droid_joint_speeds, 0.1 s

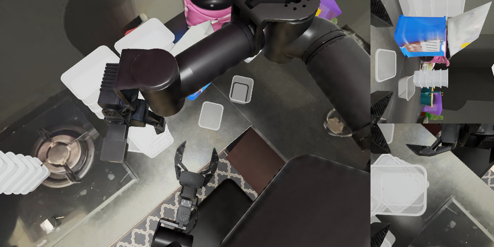R joints -88 -21 93 -103 4 39 85, 420 15 235, 0 0 -100, 74 68 0, 102. L joints -4 19 -62 -67 11 -40 1, 303 -126 75, 57 -82 0, -82 -57 0, 97. Camera 181 51 891, 24 -21 -95, -66 -75 0

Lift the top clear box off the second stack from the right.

[0.04, 0.03, 0.04, 0.04, 0.01, 0.00, -0.07, 0.01, 0.00, 0.00, 0.00, 0.00, 0.00, 0.00, 0.00, 0.05]
